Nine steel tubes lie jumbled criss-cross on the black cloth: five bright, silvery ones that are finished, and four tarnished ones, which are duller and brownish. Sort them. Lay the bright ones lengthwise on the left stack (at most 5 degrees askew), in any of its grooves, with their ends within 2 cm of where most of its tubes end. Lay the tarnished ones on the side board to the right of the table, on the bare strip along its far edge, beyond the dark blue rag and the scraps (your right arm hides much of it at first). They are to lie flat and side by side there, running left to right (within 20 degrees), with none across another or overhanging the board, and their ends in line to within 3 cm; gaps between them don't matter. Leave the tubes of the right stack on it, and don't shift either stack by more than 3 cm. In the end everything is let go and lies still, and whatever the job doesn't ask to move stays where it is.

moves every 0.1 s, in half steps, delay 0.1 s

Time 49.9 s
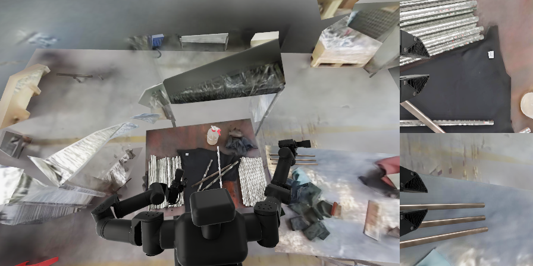C566 R682816353560579506496510401026e606752274 L476813306516585551596500471027e392735243

L626504500515538491500e553568521
L625506496513538492500
L625504496513538492500
L624502498513538492500
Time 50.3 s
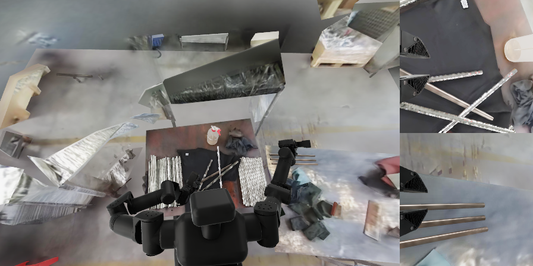C566 R682816353560579506496510401026e606752274 L501813307535577553584500446027e402747249

L624502498512538490500
L608502499510534490500
L591504498509530492500e547526524
L563504499507522495500e535520514
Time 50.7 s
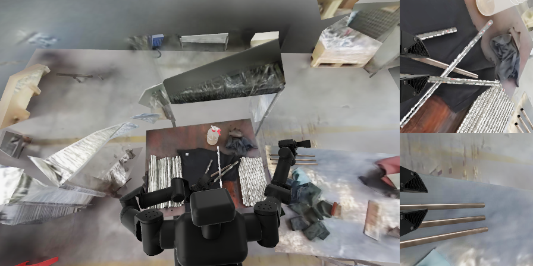C566 R682816353560579506496510401026e606752274 L525813307553570548567500426027e412754256

L546502498503514495500
L522504498502506500500
L508500499
hold
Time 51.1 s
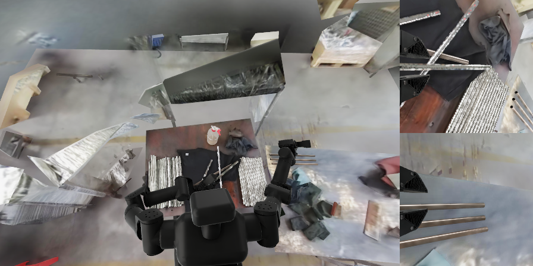C566 R682816353560579506496510401026e606752274 L532813307558568545561501421027e417756258

hold
hold
L506532501
L511560504
L510576500
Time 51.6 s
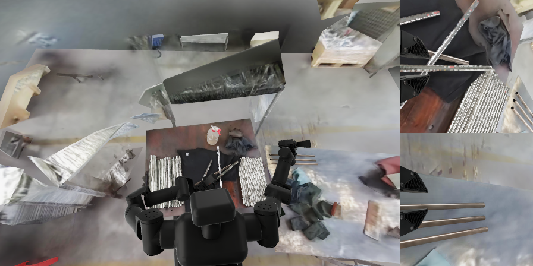C566 R682816353560579506496510401026e606752274 L533817308558567546561502421027e417757258

L508566499
L506554499
L506534497
L504518497
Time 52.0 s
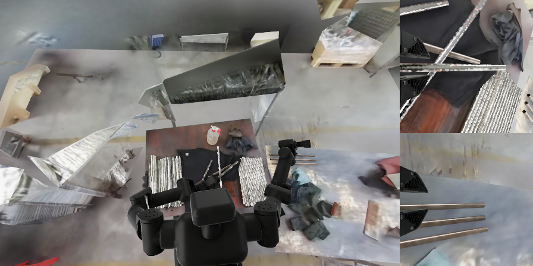C566 R682816353560579506496510401026e606752274 L534828309558567546561501421027e421759257

L504506497498500498473
L502504498498500498473
L502502498500500498481
L502502498500500500488
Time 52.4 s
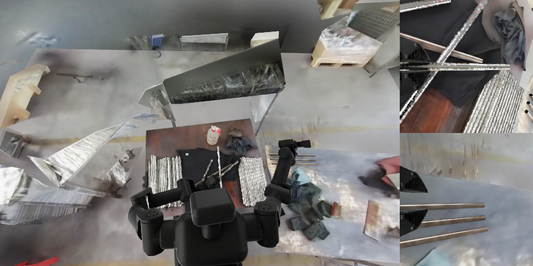C566 R682816353560579506496510401026e606752274 L535830308558567545561501421013e421760257

L500502498500500500488
L500502498498500500488
L500490498
L500478498
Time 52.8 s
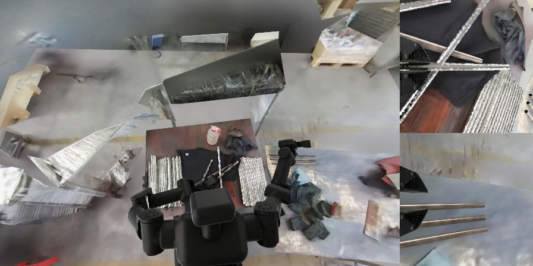C566 R682816353560579506496510401026e606752274 L535830308558568545561500421013e421760257

L500458502495500507490
L499446504490500514490
L508432511490500514490e535506526
L508430513490500514490e545510525
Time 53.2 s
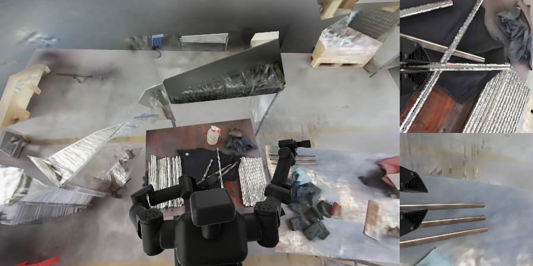C566 R682816353560579506496510401026e606752274 L534824307552575540561500420013e423759260

L508454509495500505490
L508478509
L501498504
hold
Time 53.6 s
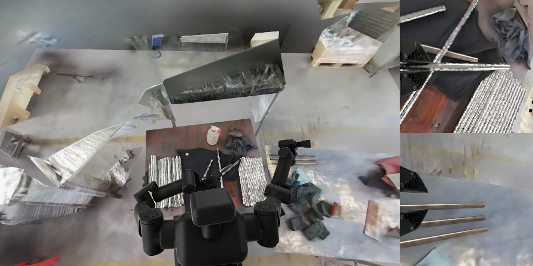C566 R682816353560579506496510401026e606752274 L535816308549579537560500420013e428760263

hold
L471498499500490500490
L444498496500482500490
L410498487500474500490
L390496485500470500490
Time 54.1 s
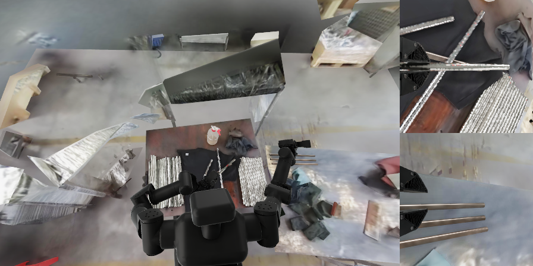C566 R682816353560579506496510401026e606752274 L527816308546578542567501426013e422760258

L377498483498466500490
L377496483498466500490
L379496483500466500490e428456413
L377498483500466500490e432446415
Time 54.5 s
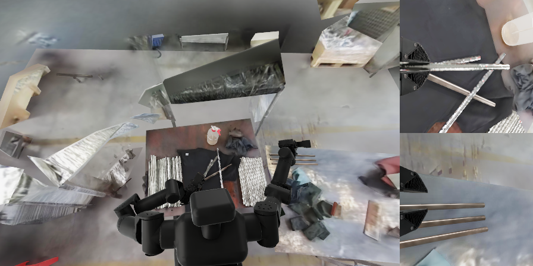C566 R682816353560579506496510401026e606752274 L503815306534578552583501444013e406753244

L376498479498464500490
L375498482498466500490
L379498481498466500490
L377500481498466500490
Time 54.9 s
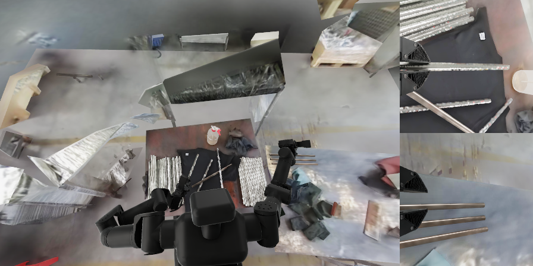C566 R682816353560579506496510401026e606752274 L478814303521578559594501466013e393739230

L378500479498466500490
L376500479498468500490
L378506479498468500490
L376514479498466502490
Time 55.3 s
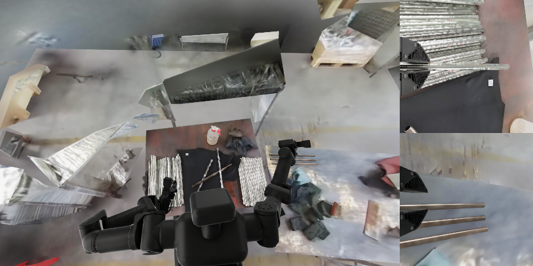C566 R682816353560579506496510401026e606752274 L453813300506578562600500490013e384721227

L409544482496470503490
L442568484496476501490
L476564490498486498490
L493550495
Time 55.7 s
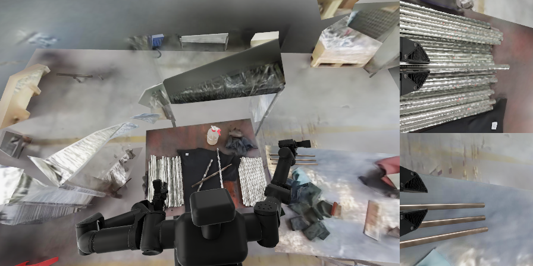C566 R682816353560579506496510401026e606752274 L437822298494579562600500509013e383717226

L502532498
L500522500
L500510502e506514487
L500504502e504508489
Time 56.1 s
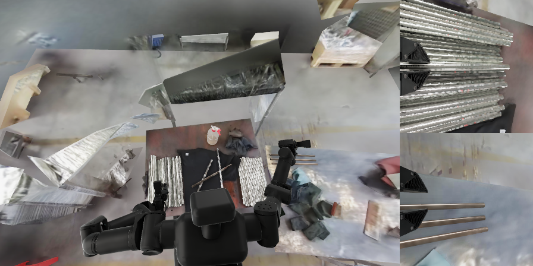C566 R682816353560579506496510401026e606752274 L437828297493579561599500510013e385723223

hold
hold
hold
L502500500500500500514
L500500500500500500508
